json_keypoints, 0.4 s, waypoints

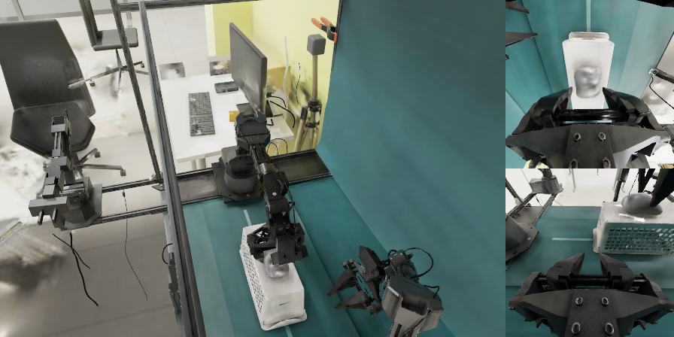R 108 -147 91, -90 0 -44, 0 100 0, 33. L -23 -16 164, 2 2 -100, -100 1 -2, 71. Camera -261 -604 1009, 22 74 -64, 96 -28 0
{"right": {"points": [216.0, -146.8, 143.5, 108.2, -173.3, 90.7, 108.3, -120.2, 90.6]}, "left": {"points": [-24.9, -18.5, 283.8, -68.7, -15.7, 163.1, 22.8, -16.4, 164.6]}}

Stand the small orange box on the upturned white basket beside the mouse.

{"right": {"points": [215.8, -146.9, 143.3, 108.0, -173.5, 90.6, 108.1, -120.2, 90.4]}, "left": {"points": [5.0, 63.4, 341.4, -38.5, 52.4, 221.0, 50.4, 75.6, 221.9]}}
